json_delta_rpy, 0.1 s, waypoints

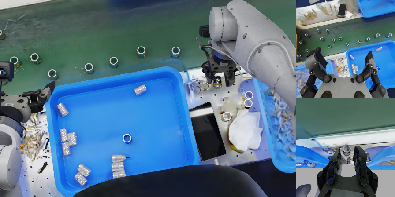R 454 -237 17, -25 2 -97, -7 -100 0, 40. L 452 244 223, 80 -11 -59, -15 -99 -1, 121. Camera 185 -2 1039, 23 -3 -97, -13 -99 0

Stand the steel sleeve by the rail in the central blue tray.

{"right": {"position": {"x": -0.9, "y": 0.6, "z": -5.2}, "rotation": {"roll": 0.0, "pitch": 0.1, "yaw": 0.1}, "grip": 0.00}}
